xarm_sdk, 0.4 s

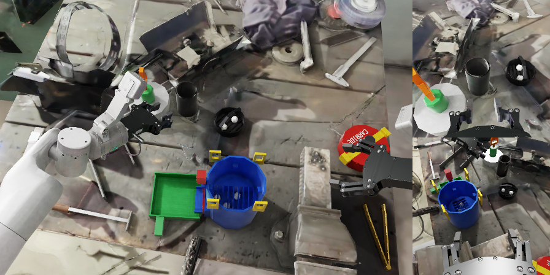R 466 -114 272, 25 78 -57, 95 -31 0, 71. L 614 271 116, 75 -45 -49, -51 -86 0, 34. Camera 169 87 879, 46 7 -89, 16 -99 0
right.set_servo_cartesian([466.0, -114.4, 272.4, -180.0, -55.1, 72.1])
right.set_gripper_position(850)
left.set_servo_cartesian([613.5, 270.7, 116.5, 179.7, -60.7, -30.6])
left.set_gripper_position(403)

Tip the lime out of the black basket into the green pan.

right.set_servo_cartesian([466.1, -114.5, 272.4, -180.0, -55.1, 72.2])
left.set_servo_cartesian([615.3, 214.6, 119.7, 180.4, -62.2, -35.6])
left.set_gripper_position(389)
